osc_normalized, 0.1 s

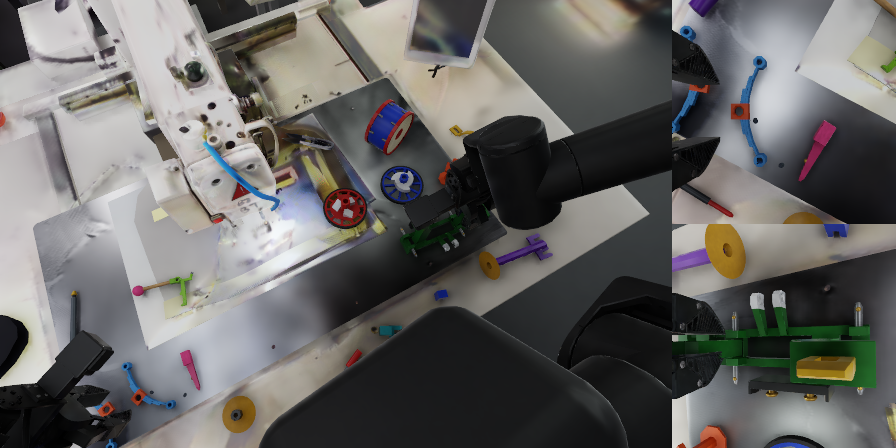R 293 -377 52, -3 -25 -97, 100 -9 -1, 16. L 280 364 69, 3 -7 -100, -88 -47 0, 50. Camera 137 14 757, 35 -19 -92, -47 -88 0

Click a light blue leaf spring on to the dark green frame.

[0.000, 0.000, 0.000, 0.000, 0.000, 0.000, 1.00, -0.007, 0.002, -0.007, 0.000, 0.000, 0.000, 0.09]
